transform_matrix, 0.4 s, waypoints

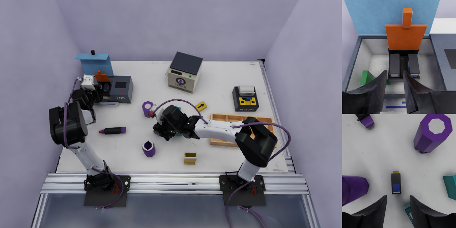R 233 53 68, 34 61 -72, 87 -49 0, 47. L 467 409 74, 97 -3 -24, -3 -100 0, 32. Camera -150 10 957, 47 1 -88, 0 -100 -1
right matrix: 0.356 0.869 0.344 0.233 0.622 -0.495 0.607 0.053 0.698 -0.002 -0.716 0.068; gripper: 0.047
left matrix: 0.239 -0.029 0.971 0.467 -0.007 -1.000 -0.028 0.409 0.971 0.000 -0.239 0.074; gripper: 0.032

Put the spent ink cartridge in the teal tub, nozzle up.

right matrix: 0.356 0.869 0.344 0.234 0.622 -0.495 0.607 0.053 0.698 -0.002 -0.716 0.068
left matrix: 0.254 -0.029 0.967 0.478 -0.007 -1.000 -0.028 0.408 0.967 0.001 -0.254 0.065
